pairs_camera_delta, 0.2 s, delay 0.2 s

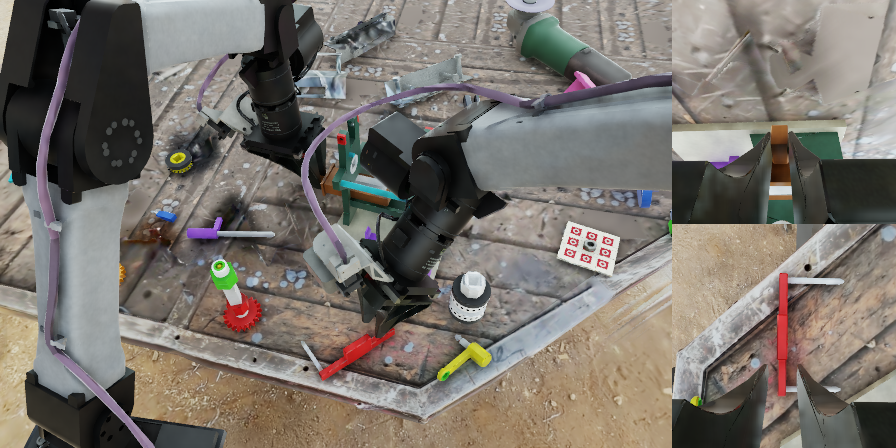R 44 115 550, -52 78 34, -55 -61 57, 21. L -32 -68 701, 11 62 77, 40 -74 54, 12. Camera 558, -8 -62 -78

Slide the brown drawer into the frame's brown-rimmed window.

R: position x=+0 y=+0 z=+0 rotation rx=+0.1 ry=-0.1 rz=+0.0 grip=+1 | L: position x=+12 y=-17 z=-24 rotation rx=+3.4 ry=+2.3 rz=-1.1 grip=-12
